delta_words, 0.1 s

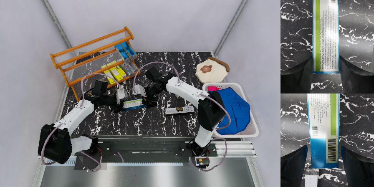R 25 824 420, -56 82 -12, -18 1 98, 65. L -110 823 398, 81 57 16, 18 1 -98, 45. Camera 941, -2 86 51, 100 2 0

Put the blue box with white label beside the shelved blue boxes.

R right 34 near 3 tipnear 3 cw 1 open 1 L right 3 up 5 away 1 tipaway 1 cw 1 tipright 1 close 11
